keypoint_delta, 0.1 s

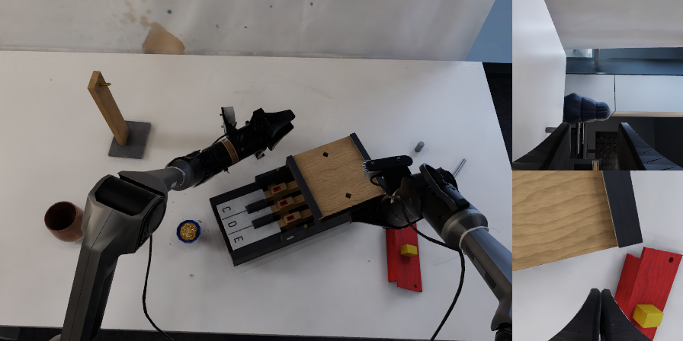R 248 766 294, 1 98 19, 99 -3 13, 0. L 64 756 512, 86 0 52, 1 -100 0, 33. Camera 875, 0 89 46, 100 0 0

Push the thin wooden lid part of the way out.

R482491499492500497492501501 L500500500500504500500495500
